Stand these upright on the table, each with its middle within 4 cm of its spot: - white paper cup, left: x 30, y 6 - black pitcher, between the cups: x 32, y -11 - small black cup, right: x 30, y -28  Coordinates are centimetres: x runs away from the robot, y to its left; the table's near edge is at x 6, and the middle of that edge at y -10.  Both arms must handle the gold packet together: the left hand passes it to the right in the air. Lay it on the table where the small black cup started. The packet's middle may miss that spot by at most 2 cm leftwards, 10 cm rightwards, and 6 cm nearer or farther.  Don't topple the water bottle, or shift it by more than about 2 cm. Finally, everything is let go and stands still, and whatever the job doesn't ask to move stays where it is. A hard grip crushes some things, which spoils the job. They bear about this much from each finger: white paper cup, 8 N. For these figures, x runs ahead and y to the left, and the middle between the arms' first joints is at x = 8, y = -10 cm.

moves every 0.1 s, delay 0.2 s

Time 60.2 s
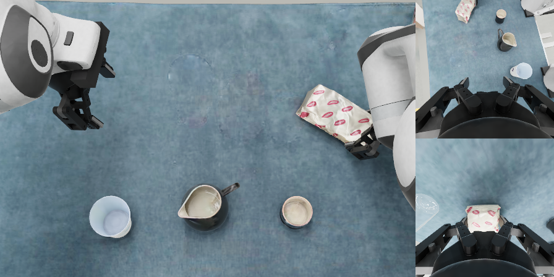C572 R578750335471594519446500416085e567595274 L460706332534594494484499401085e435586234

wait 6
R502492498
R505484496
R508473494
R510463492
R512445488
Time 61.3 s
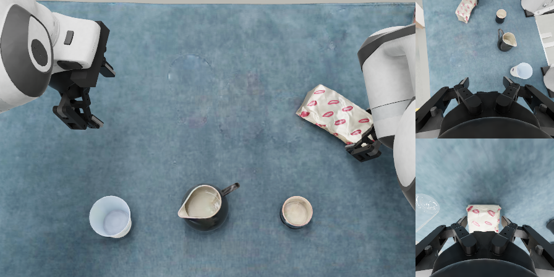C572 R579750335472594518447500415085e567594271 L460706332534594494484499401085e435586234

R511432481501501503500
R508431478501501504500
R505436476501502504500
R499455478501502503500
R494474480
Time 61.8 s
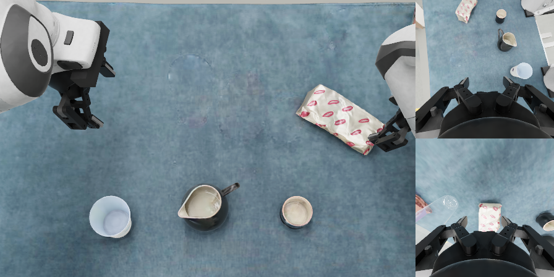C572 R587732335473595518447501415085e569589257 L460706332534594494484499401085e435586234

R491488482
R491496484
R493498486
R493497488
R494496490
